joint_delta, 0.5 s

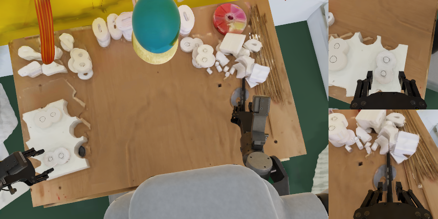R joints -41 9 -11 -103 16 9 -23, 268 -236 46, 73 -16 -67, -21 -98 0, 25. L joints -38 84 109 -82 -40 -41 -26, 195 349 103, 25 -70 -67, -94 -34 0, 51. Camera 108 30 1248, 15 -2 -99, -16 -99 0

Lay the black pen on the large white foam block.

R504517488501515495485499 L494517496485502504490501
